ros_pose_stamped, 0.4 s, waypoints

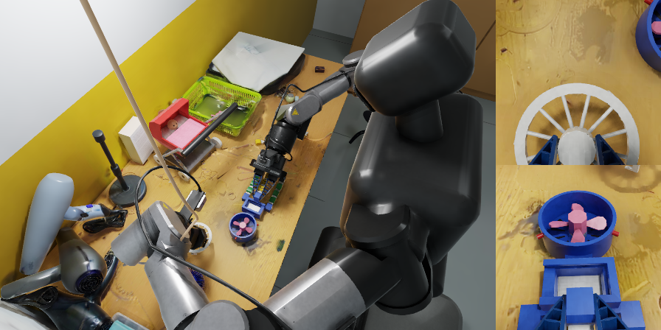R 308 23 47, 0 82 -57, 100 1 0, 18. L 404 237 74, 3 -42 -91, -100 -8 0, 26. Camera 118 469 866, 27 -53 -81, -89 -45 0
right_pose: {position: {x: 0.3083, y: 0.0232, z: 0.0470}, orientation: {x: -0.624, y: -0.628, z: -0.328, w: 0.330}}
right_gripper: {position: 0.0181}
left_pose: {position: {x: 0.4045, y: 0.2374, z: 0.0742}, orientation: {x: 0.719, y: -0.661, z: 0.159, w: 0.147}}
left_gripper: {position: 0.0264}

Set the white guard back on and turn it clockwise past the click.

right_pose: {position: {x: 0.3082, y: 0.0233, z: 0.0470}, orientation: {x: -0.624, y: -0.628, z: -0.328, w: 0.330}}
right_gripper: {position: 0.0000}
left_pose: {position: {x: 0.3459, y: 0.1571, z: 0.0796}, orientation: {x: 0.724, y: -0.647, z: 0.197, w: 0.133}}
left_gripper: {position: 0.0000}
